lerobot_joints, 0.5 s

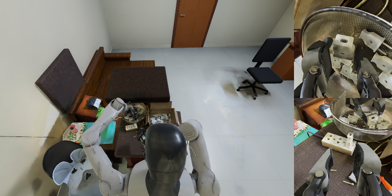R joints 46 -100 -40 -125 91 37 -72, 376 130 132, 82 55 -16, 56 -83 5, 31. L joints -16 -49 9 -67 110 -47 49, 559 156 95, 17 -57 -80, -56 61 -56, 29. Camera -107 54 1078, 66 1 -75, -1 -100 -2
{"right_j1.pos": 46.0, "right_j2.pos": -99.6, "right_j3.pos": -40.1, "right_j4.pos": -125.0, "right_j5.pos": 90.8, "right_j6.pos": 37.3, "right_j7.pos": -72.0, "right_grip.pos": 26, "left_j1.pos": -16.2, "left_j2.pos": -49.2, "left_j3.pos": 9.4, "left_j4.pos": -67.2, "left_j5.pos": 109.5, "left_j6.pos": -46.8, "left_j7.pos": 48.8, "left_grip.pos": 24}

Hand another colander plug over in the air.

{"right_j1.pos": 46.0, "right_j2.pos": -99.6, "right_j3.pos": -40.1, "right_j4.pos": -125.0, "right_j5.pos": 90.8, "right_j6.pos": 37.3, "right_j7.pos": -72.0, "right_grip.pos": 26, "left_j1.pos": -14.4, "left_j2.pos": -32.0, "left_j3.pos": 3.7, "left_j4.pos": -84.8, "left_j5.pos": 88.8, "left_j6.pos": -44.0, "left_j7.pos": 32.7, "left_grip.pos": 4}
